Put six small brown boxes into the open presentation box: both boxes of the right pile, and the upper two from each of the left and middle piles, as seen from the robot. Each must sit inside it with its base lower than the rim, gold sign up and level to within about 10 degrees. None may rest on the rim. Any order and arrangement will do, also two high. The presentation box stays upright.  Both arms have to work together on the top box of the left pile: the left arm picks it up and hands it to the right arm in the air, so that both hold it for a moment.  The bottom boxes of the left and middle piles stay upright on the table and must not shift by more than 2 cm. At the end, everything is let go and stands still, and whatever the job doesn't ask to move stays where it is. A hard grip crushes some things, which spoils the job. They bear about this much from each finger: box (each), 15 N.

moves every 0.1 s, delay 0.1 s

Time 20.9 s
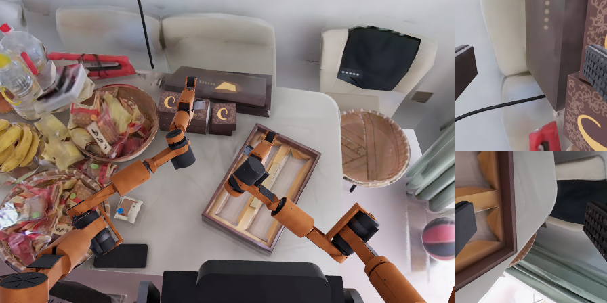C563 R539792408538561569530421554073e574761319 L474793458509548587490588453073e410757333

L498492454513500499500e473526464
L501489453512501497500e476522466
L502487456510501496500e479518469
L501489466507501496500e485512476
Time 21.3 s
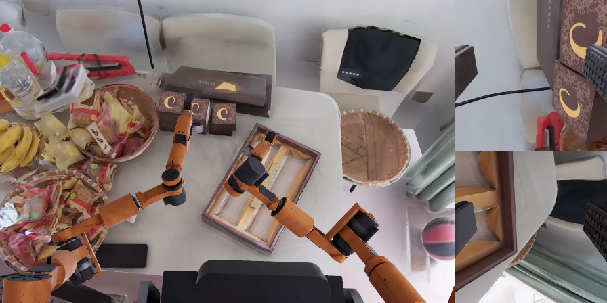C563 R539792408538561569530421554073e574761319 L473788440511531594495595469073e400766321

L501493479504501497500e491507486
L500498491e497503494
hold
hold
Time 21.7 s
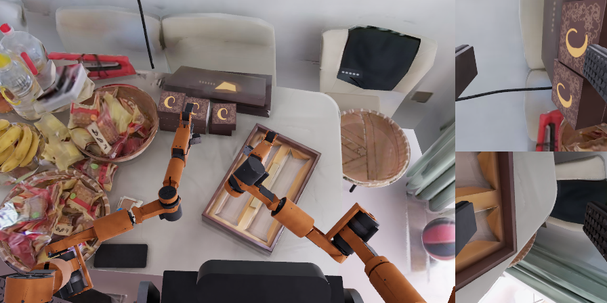C563 R539792408538561569530421554073e574761319 L474786434513528595497596472073e397769315

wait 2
L499503504501499500500e504502499
L499513511502498500500e511505496
L499528516503499500500e517509492
L500543516e521511489
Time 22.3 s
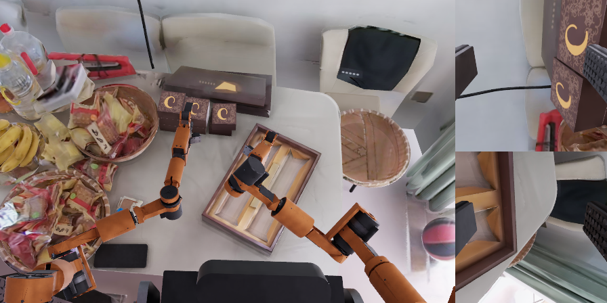C563 R539792408538561569530421554073e574761319 L473794439511524596498597476073e402771313

L503554510499501501500e524511488
L505553503497501501500e522509490
L504537498497501501500e514505493
L502515498e505502497
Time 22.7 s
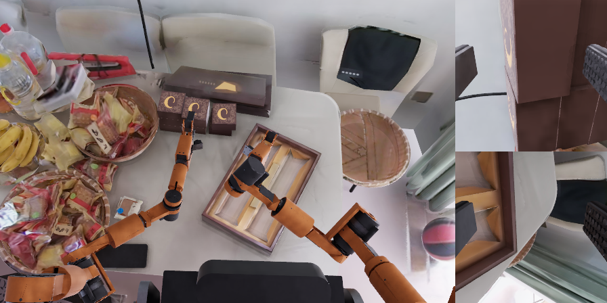C563 R539792408538561569530421554073e574761319 L474812441512528595496596473073e408774310

L501503500
hold
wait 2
L501499504
L502499508
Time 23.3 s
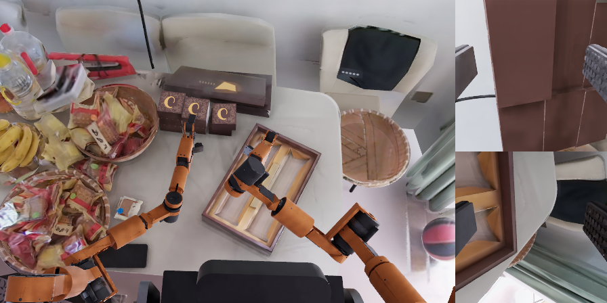C563 R539792408538561569530421554073e574761319 L474813441512528595496596472073e409774310

L502499510
L502499510500500499500
L502498510
L502498510
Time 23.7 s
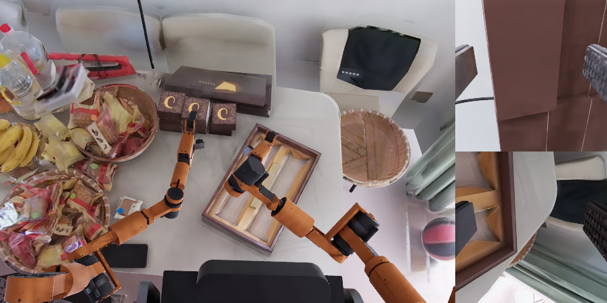C563 R539792408538561569530421554073e574761319 L475813445512528595497596472073e411773313

L501499508
L501499506
L501500505
L501499505
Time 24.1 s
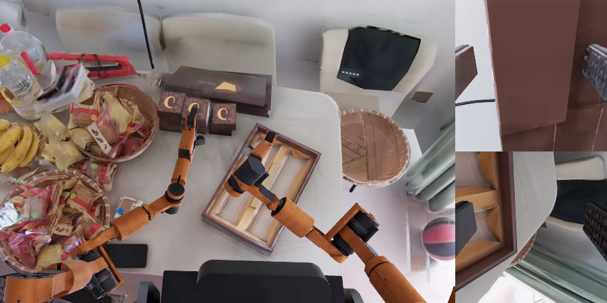C563 R539792408538561569530421554073e574761319 L476813448512528595497596472073e412772315

L501498503500501500495
L500495501500501500495
L500495499500500500495
L500495499500500500495
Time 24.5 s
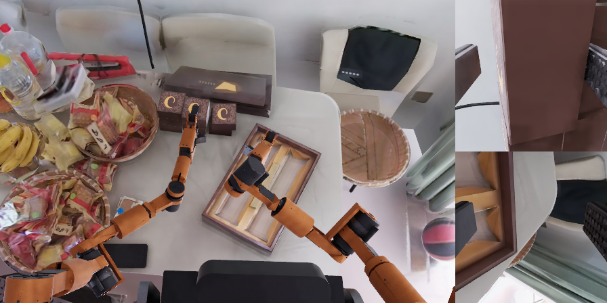C563 R539792408538561569530421554073e574761319 L476811448513528595497596472068e412771315

L500495499500500500495
L500495500500500500495
L500495500500500500495
L500495499500500500495
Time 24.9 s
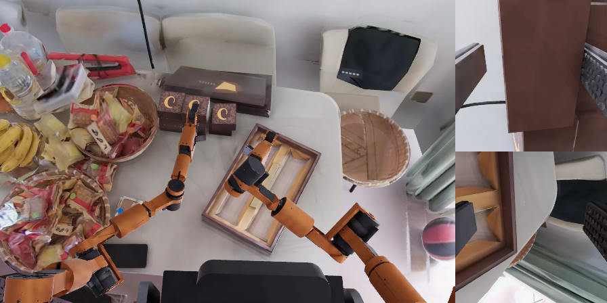C563 R539792408538561569530421554073e574761319 L476808449513527595497596473062e412771315

L500497499500500500495
L500500500500500500495
L500500500500500500495
L500500500500500500495
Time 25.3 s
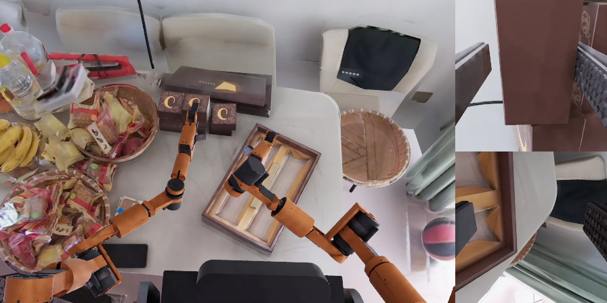C563 R539792408538561569530421554073e574761319 L476807449513527595497596473054e411771315

L500500500500500500495
L500500500500500500495
L500501500500500500495
L500500500500500500495
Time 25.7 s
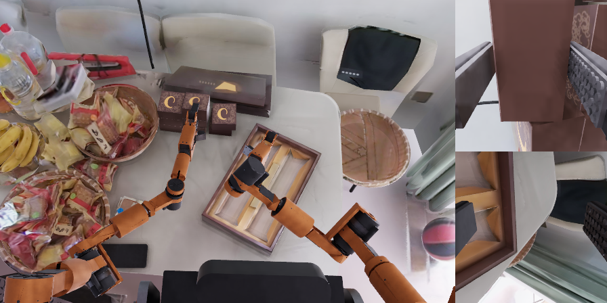C563 R539792408538561569530421554073e574761319 L476807449513527595497596473048e411771315

L501495499500500500495
L501490498500500500495
L501488498500500500495
L501489497500499500495e502503495
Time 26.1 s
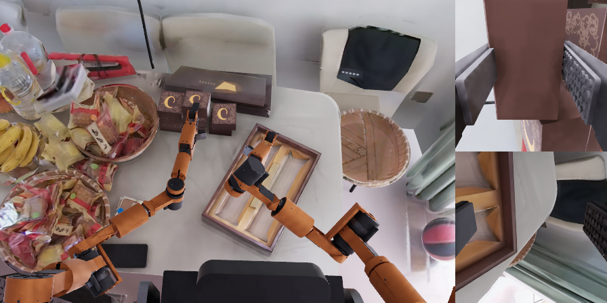C563 R539792408538561569530421554073e574761319 L477804448513527595497596473043e411772315

L501494498500499500495e503503496
L500499499500500500495
L500500500500500500508
hold
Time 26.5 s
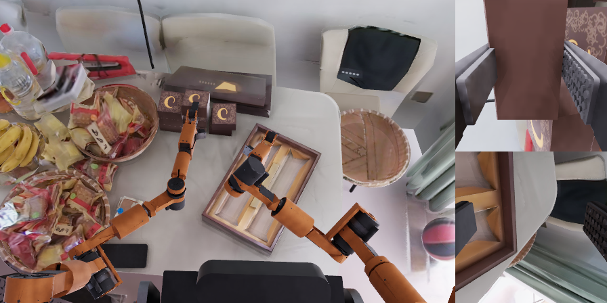C563 R539792408538561569530421554073e574761319 L477802447512527595497596473042e411772314

hold
hold
L502499498500503499500e492499500
L509498489499511498500e474497498
L518496474497520497500e452494496
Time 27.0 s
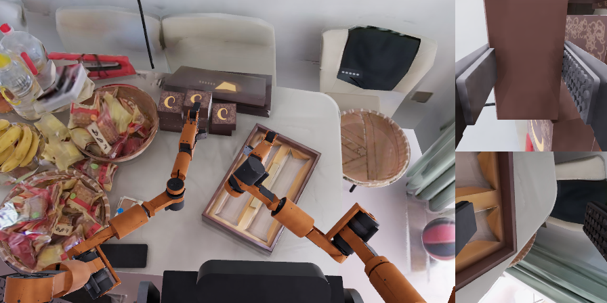C563 R539792408538561569530421554073e574761319 L479801445520527594497596473042e404771314

L525494453495527495500e436487494
L530490431494532493500e428480492
L529488414492533493500e428473491
L523485409491530493500e437470491
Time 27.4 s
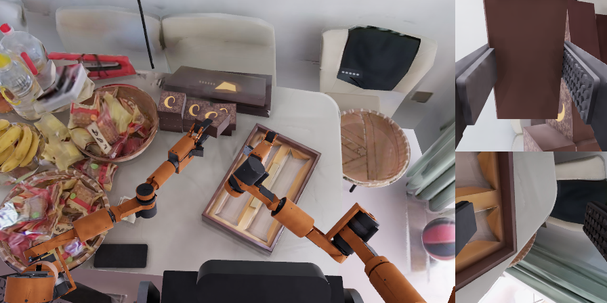C563 R539792408538561569530421554073e574761319 L491797418561531573491594467042e380764312

L514485420492523493500e451473491
L507489448494514495500e470482494
L499499482498505499500e489493498
L500500497
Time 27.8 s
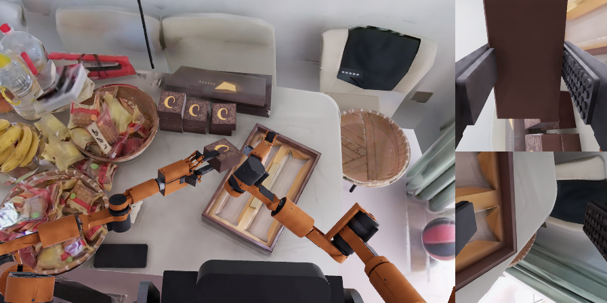C563 R539792408538561569530421554073e574761319 L495792395578532554490591461042e364756310

hold
hold
hold
R500500502e501500500
R498503507501496501500e509504500
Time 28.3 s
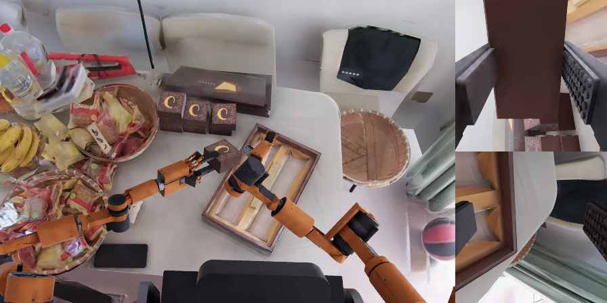C563 R539792409538561569530421554073e576761319 L495793395578532554489592461042e364756310

R494506513503490503500e521509498
R492508516505486505500e531514496
R488508514506483506500e538516493
R486506510507481507500e544516490
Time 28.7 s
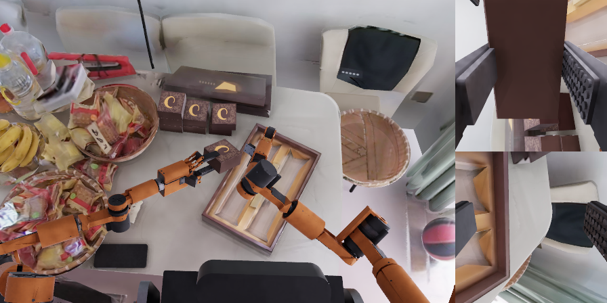C563 R534794416516557581524418553073e589766316 L495793395578532554489592461042e364756310

R483504503508479508500e549516487
R482501494508478508500e551515484
R481498483508478508500e551513481
R480494474508478508500e550510479
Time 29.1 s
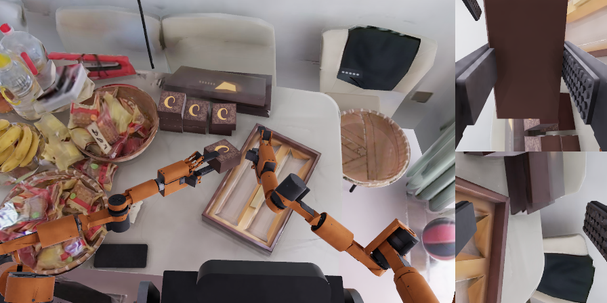C563 R524793412481546587517414549073e608771309 L495793395578532554489592461042e364756310

R481491469507480508500e545507479
R485490465506482507500e541504480
R489491466504485506500e535502482
R492493472503489505500e526501486
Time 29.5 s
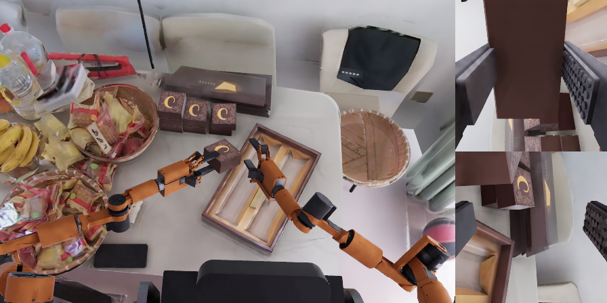C563 R518789399456536582514412545073e623774302 L495793395578532554489592461042e364756310

R496495483502494503500e515500492
R499499493e505500497
hold
hold
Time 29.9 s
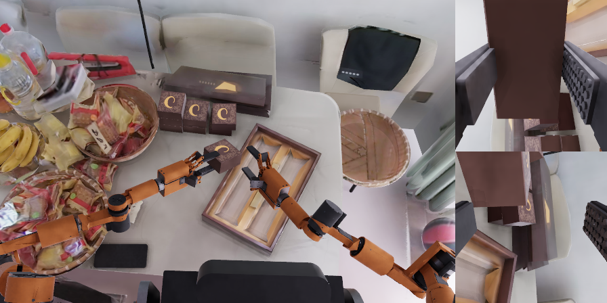C563 R517788396453534581513412545073e627774300 L495793395578532554489592461042e364756310

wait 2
R497502499500498500500e501500500
R491506495500494500500e505499499
R485510491501490501500e509498498
R484512490502487503500e513498497
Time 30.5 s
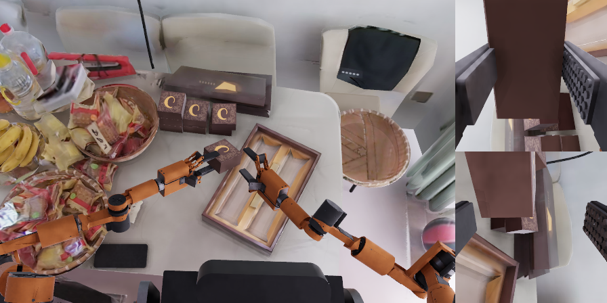C563 R511791393443532576509411544073e630773299 L495793395578532554489592461042e364756310

R487509490503487504500e515497495
R492505493504489506500e515497495
R498501496504491506500e514497496
R503498499504494505500e511497496
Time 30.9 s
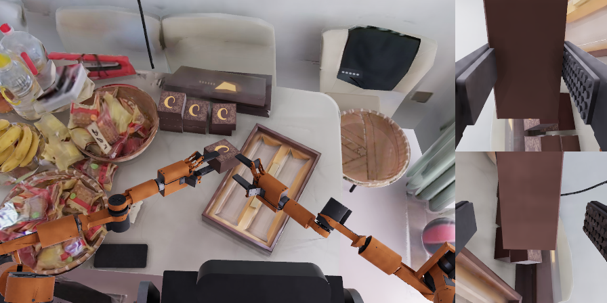C563 R508792390430524568508409540073e634772298 L495793395578532554489592461042e364756310

R503497501502498504500e507499498
Re502499499
hold
hold
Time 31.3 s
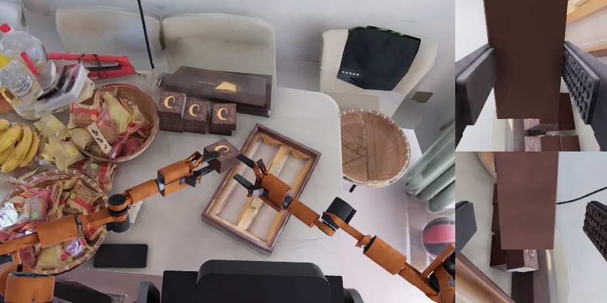C563 R509791390428520567511409539073e636772297 L495793395578532554489592461042e364756310

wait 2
R498502502
R496503503500499501500
R496502503
R496501503
